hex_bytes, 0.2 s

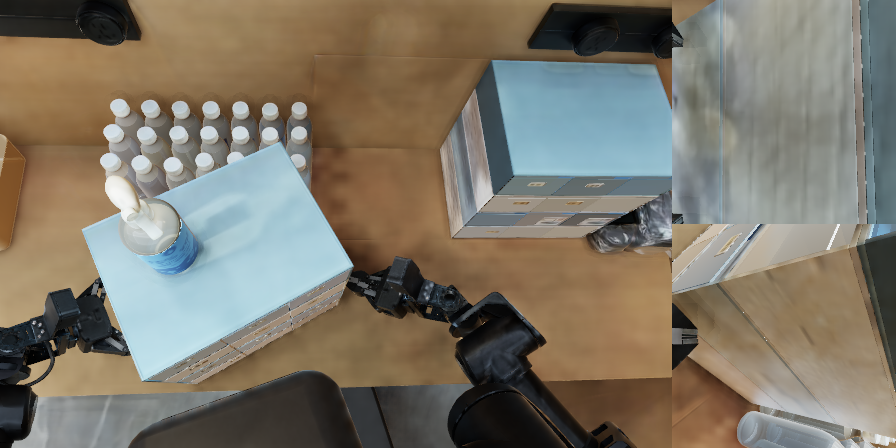R 90 831 200, -80 50 33, 38 0 93, 0. L -293 831 149, 75 50 44, 50 1 -86, 107. Camera 944, 7 93 36, 100 -7 0

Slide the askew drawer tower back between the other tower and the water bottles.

80F7C1829800800800FFF830813852800800800000
